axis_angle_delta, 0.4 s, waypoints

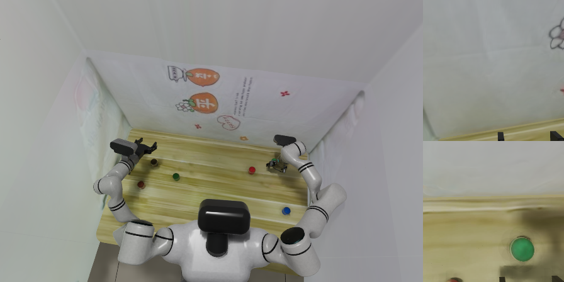R 405 -290 61, 14 -1 -99, -9 -100 0, 64. L 425 337 238, 80 -19 -57, -25 -97 -2, 64. Camera -45 16 1280, 43 2 -90, 6 -100 0

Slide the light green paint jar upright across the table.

right position: 2.9 -0.1 -1.7; rotation: -0.96 0.11 0.27 0.1
